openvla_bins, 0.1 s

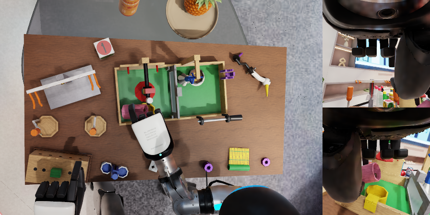R -77 18 791, -31 -60 74, 21 71 67, 39, tips -30 -69 207, -29 -125 216, -11 -72 124, 12 -75 124, 33 -86 130. L -192 142 653, 18 -85 49, 16 -47 -87, 30, tips 3 80 199, 4 127 207, 10 76 122, 32 81 120, 54 87 122. Camera 1016, 18 4 -98

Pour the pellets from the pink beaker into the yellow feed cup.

128 128 128 129 129 128 0 128 128 128 128 128 128 128 128 128 128 128 128 128 128 128 128 128 128 128 128 128 73 128 128 128 128 128 128 128 128 128 128 128 128 128 128 128
